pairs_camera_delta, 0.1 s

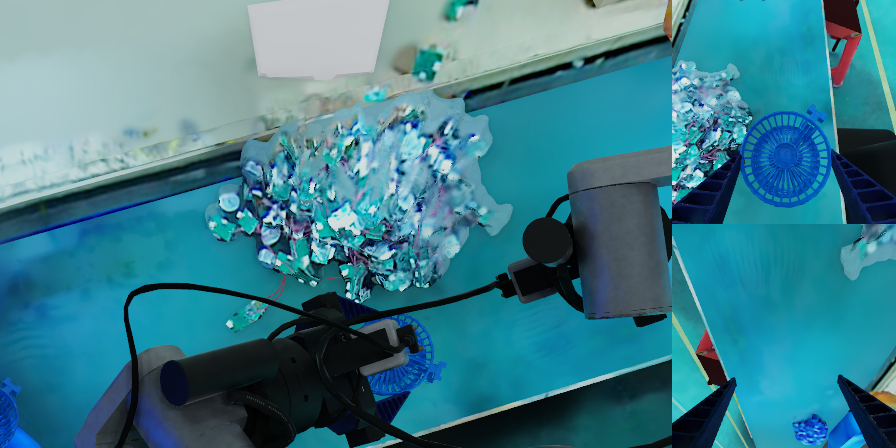R 304 27 909, 25 10 96, -33 -93 18, 102. L 56 137 882, 67 -8 73, 33 92 -20, 85. Camera 1024, 0 -20 -98

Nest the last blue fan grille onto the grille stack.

R: position x=+1 y=+0 z=+0 rotation rx=+0.0 ry=+0.0 rz=-0.1 grip=+1 | L: position x=-1 y=+1 z=+5 rotation rx=-0.3 ry=+0.1 rz=+0.0 grip=-12
